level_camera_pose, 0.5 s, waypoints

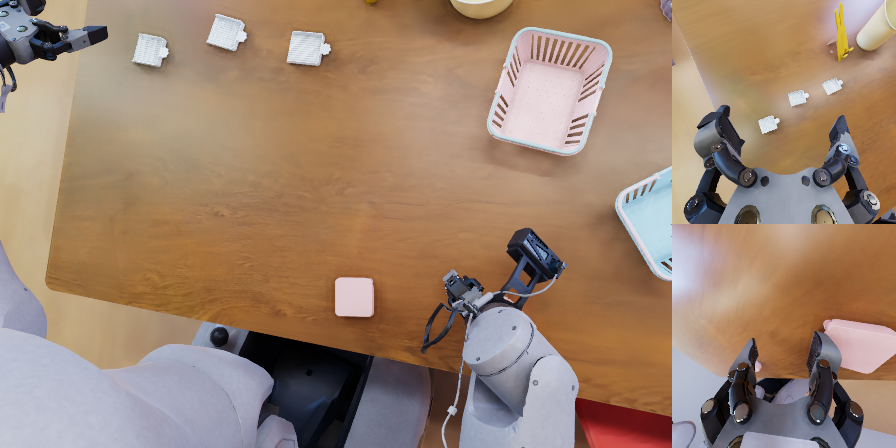R -20 830 -56, -24 94 25, 64 35 -68, 70. L -532 616 343, 49 59 64, 81 -3 -59, 121. Camera 854, -26 97 6, 97 26 0
R495707236476594525564535432070 L367654336549559564581497441121

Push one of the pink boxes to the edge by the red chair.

R505708227478594527559535427069
